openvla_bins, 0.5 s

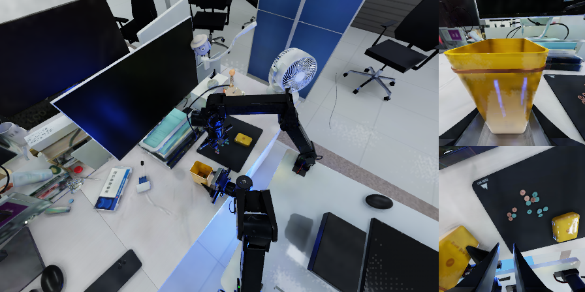R -7 -2 754, 4 54 84, 77 -55 32, 23. L -58 147 727, -88 -30 36, 45 -76 47, 58. Camera 735, 0 -52 -85

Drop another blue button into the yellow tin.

140 121 162 128 128 128 67 128 128 128 127 127 128 51
